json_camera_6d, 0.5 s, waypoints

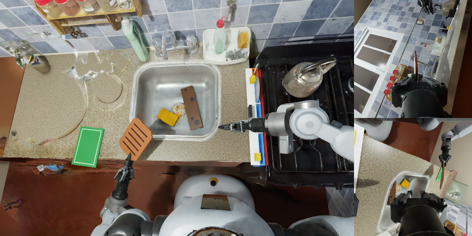R 174 34 816, -66 8 75, -74 9 -67, 23. L -192 154 906, 29 -95 -11, 49 5 87, 7. Camera 1363, -16 -27 -95
{"right": {"position": [0.174, 0.034, 0.816], "rotation": [0.121, 0.993, 0.006, -0.739, 0.094, -0.667], "gripper": 0.023}, "left": {"position": [-0.192, 0.154, 0.906], "rotation": [0.819, 0.306, -0.485, 0.495, 0.049, 0.868], "gripper": 0.007}}

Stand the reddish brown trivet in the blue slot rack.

{"right": {"position": [0.105, 0.033, 0.807], "rotation": [0.169, 0.978, -0.122, -0.669, 0.023, -0.743], "gripper": 0.024}, "left": {"position": [-0.129, 0.146, 0.890], "rotation": [0.752, 0.404, -0.521, 0.551, 0.049, 0.833], "gripper": 0.000}}
